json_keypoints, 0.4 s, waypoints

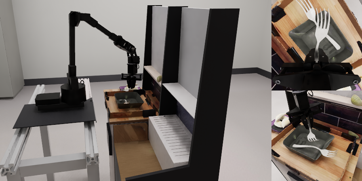R 259 29 86, -4 -16 -99, -80 60 -7, 7. Camera 45 -1062 451, 20 92 -33, 98 -21 0
{"arm": {"points": [263.3, 48.1, 204.0, 269.6, 20.4, 86.6, 248.2, 36.6, 84.7]}}

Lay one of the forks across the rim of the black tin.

{"arm": {"points": [258.6, 58.4, 203.0, 259.9, 37.3, 84.5, 248.3, 53.5, 83.1]}}
